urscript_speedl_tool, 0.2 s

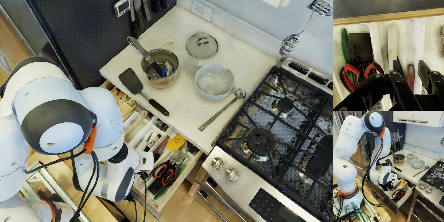R -117 1028 252, 10 99 11, -70 -1 71, 31. Camera 979, 0 89 46, 100 0 0

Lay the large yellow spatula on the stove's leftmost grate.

speedl(in_tool([0.015, -0.022, -0.003, 0.01, -0.02, 0.05]), a=5)
rq_move(164)
